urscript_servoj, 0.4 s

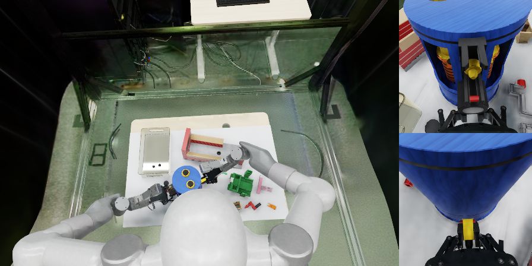R joints 50 34 -86 -72 23 -4 55, 341 -14 40, -24 66 -71, 94 34 0, 16. L joints -41 68 101 -96 -42 -24 -17, 284 143 59, 30 -81 -50, -94 -34 0, 14. Camera 30 4 1229, 43 -1 -90, -6 -100 -2
servoj([0.8771, 0.5983, -1.4982, -1.2568, 0.4076, -0.0742, 0.9596]) # right
rq_move(198) # right
servoj([-0.7101, 1.1885, 1.7602, -1.6669, -0.7274, -0.4164, -0.2889]) # left
rq_move(203) # left

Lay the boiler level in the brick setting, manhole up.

servoj([0.8763, 0.5998, -1.4989, -1.2621, 0.4073, -0.0719, 0.9565]) # right
rq_move(161) # right
servoj([-0.7123, 1.1869, 1.7592, -1.6714, -0.7274, -0.4094, -0.2881]) # left
rq_move(163) # left
